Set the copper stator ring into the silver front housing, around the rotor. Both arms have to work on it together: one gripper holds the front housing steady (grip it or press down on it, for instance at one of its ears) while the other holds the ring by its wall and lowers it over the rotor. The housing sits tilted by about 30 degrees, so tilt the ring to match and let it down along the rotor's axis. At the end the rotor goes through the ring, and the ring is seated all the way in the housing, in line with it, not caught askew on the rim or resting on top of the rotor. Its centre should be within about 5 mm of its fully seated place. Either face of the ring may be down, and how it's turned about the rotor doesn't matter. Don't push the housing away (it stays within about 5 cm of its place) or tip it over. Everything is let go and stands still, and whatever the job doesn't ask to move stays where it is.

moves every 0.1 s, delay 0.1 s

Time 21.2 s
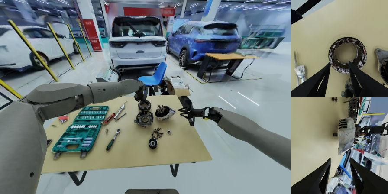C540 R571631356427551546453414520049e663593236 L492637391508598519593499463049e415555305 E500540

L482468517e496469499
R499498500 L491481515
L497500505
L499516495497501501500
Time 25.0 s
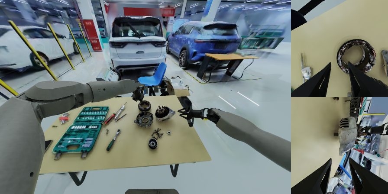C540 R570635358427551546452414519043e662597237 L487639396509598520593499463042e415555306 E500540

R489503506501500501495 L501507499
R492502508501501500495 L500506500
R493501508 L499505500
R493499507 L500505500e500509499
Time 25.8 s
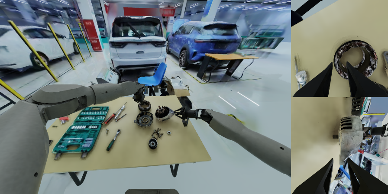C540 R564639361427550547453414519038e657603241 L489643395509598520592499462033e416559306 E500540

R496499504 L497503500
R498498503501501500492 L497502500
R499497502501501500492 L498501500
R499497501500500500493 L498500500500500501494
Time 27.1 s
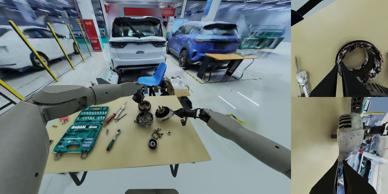C540 R562639362427549547453413518010e656604242 L488644396508598520593500462010e416560306 E500540

R500500499500500500491 L500498499499500500491
R500500500500500500491 L500499499500500500491
R500499500
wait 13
L500498500
L500498500
hold
hold
hold
L500498500
hold
hold
R500498500
hold
hold
L501490503
R500498500 L502481506
L502467505499500498491
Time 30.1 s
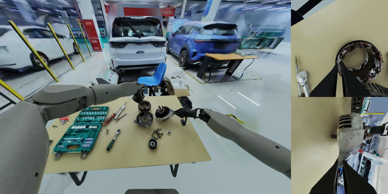C540 R562639362427549547453413518010e656604242 L488644395508598519593500463010e416558306 E500540

L503452506501499495491
L504457509500500495491
Re493480498 L506449510501499491491e496461498
R501498500e491475498 L502457510499500495491e500463500
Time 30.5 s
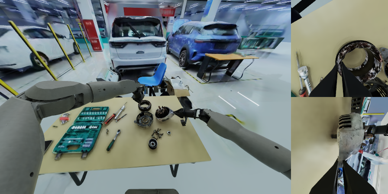C540 R561639364426549547454413517010e654602244 L486637395510598517593496463010e413552306 E500540

R500497500e490475498 L507449505499499490491e497457498
R500497500e488477497 L506457507498500493491e501462500
R500498500e488477497 L510451503496500488491e496459498
Re488477497 L511445499496499483491
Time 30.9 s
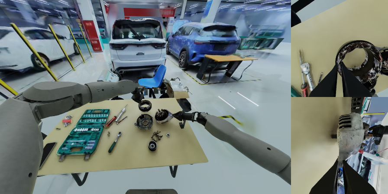C540 R561650363427550547453414518009e653607244 L488640392519597513592487464010e412554304 E500540

Re487477498 L510453501495500487491
Re486477497 L511455500496500488491e498462499
Re489484498 L519456495495500487491
Re491490498 L532460485494500483491e497475499
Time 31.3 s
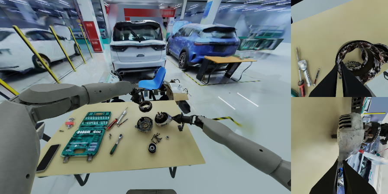C540 R560662362427550547453414518009e650613242 L488642388533594507590472466010e409559301 E500540

L538465482495500484491
R500503500 L529473490498500489491
R500503500 L530476490498500489491e495510496
R500503500 L535475487498499487491e494519494
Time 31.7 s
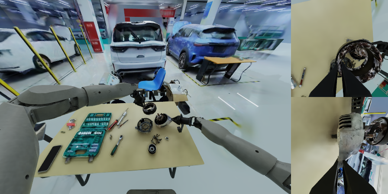C540 R561666363427550547453414519009e649615242 L499644380542591501586461467010e408562302 E500540

L529476491498498486491
L527479491497499488491
L526479495499499490491e500517496
L528479500501499490491e502522496
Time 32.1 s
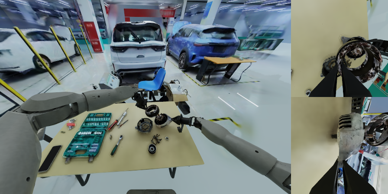C540 R561666363427550547453414518009e649615242 L503646375546589498584456469010e407569300 E500540

L529483500500499490491e504521497
L524491497499500492491
L521494499500500494491
L520486503501500493491
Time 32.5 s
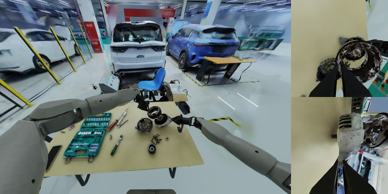C540 R561666363427550547453414518009e649616242 L508652372548588497583454469010e408578299 E500540

L521478507501499492491e505506500
L522473509501499491491e505506500
L522477506501499491491
L519481503501500493491
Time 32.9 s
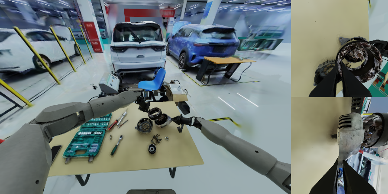C540 R561666363427550547453414518009e649616242 L510654373549587498583453469010e409582298 E500540

L518480504501500493491
L519477506501499492491
L519474507501499492491
L518473507501500492491
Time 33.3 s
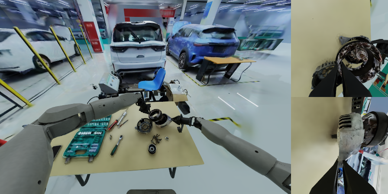C540 R561666363427550547453414518009e648616242 L511657371549587498583453470010e410583298 E500540

L517472508501500492491
L516472507501500493491
L516471507500500493491
L516471507500500493491
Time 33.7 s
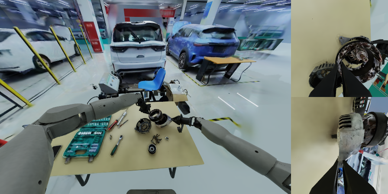C540 R561666363427550547453414518009e648616242 L511657372549587498583453470010e410583298 E500540

L516472507501499493491
L514474507501499493491
L509480505501500495491
L503489503
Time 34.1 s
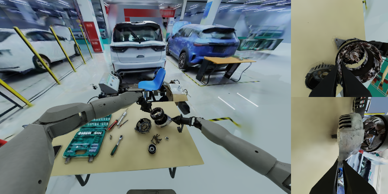C540 R561666363427550547453414518009e648616242 L515650373554584499580448469010e411583299 E500540

L499498500
R500498500 L499501498
R500498500
hold
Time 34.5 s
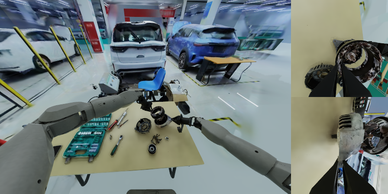C540 R561666363427550547453414518009e648616242 L515650373554584499580448469010e411582299 E500540

R500498500
R500498500 L500498501
L500498501
L501500499
R500498500 L502503497
R500498500 L502504497
L503504496500499499491
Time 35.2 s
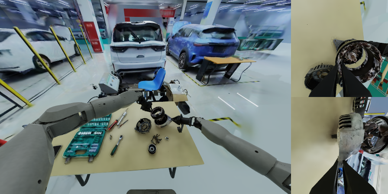C540 R561666363427550547453414518009e648616242 L515652373554584499580448469010e411583299 E500540

R500498500 L504504496
L504504496
L504504497e501507497
R500498500 L505505498e502508497
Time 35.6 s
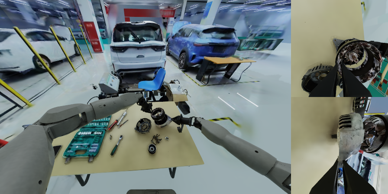C540 R561666363427550547453414518009e648616242 L516654372555584499580448470010e411584298 E500540

R500498500 L505505497500500499491
L505506497
L505505498
R500498500 L506503499
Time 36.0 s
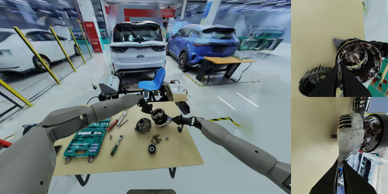C540 R561666363427550547453414518009e648616242 L517656371555584500580447470010e411587297 E500540

L506504498499500498491
R500498500 L506505498
R500498500 L505505498
L505505499
